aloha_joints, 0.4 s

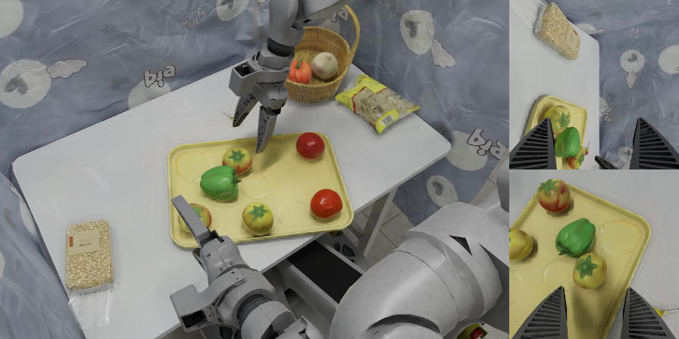R joints 24 -23 -128 -83 66 -30 41, 552 -12 99, 3 30 -95, 100 0 3, 90. L joints 154 -17 -12 -163 -97 22 25, 361 248 185, 93 -3 -38, 38 0 93, 119. Camera -46 379 906, 50 -34 -80, -56 -83 0
[2.682, -0.302, -0.213, -2.839, -1.687, 0.376, 0.436, 0.99, 0.424, -0.398, -2.235, -1.456, 1.153, -0.530, 0.723, 0.75]

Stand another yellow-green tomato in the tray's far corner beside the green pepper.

[2.682, -0.302, -0.213, -2.839, -1.687, 0.376, 0.436, 0.99, 0.401, -0.392, -2.219, -1.440, 1.171, -0.519, 0.728, 0.76]
